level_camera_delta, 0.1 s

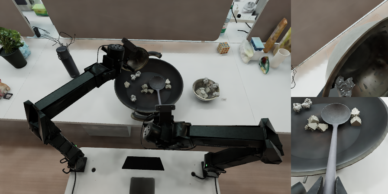R 61 678 366, -4 45 89, 100 3 3, 15. L -122 557 626, 6 38 92, 76 58 -29, 4. Camera 855, -1 83 56, 100 2 0

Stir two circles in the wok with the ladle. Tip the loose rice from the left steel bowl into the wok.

R508504502504505497485 L500500500500500500496
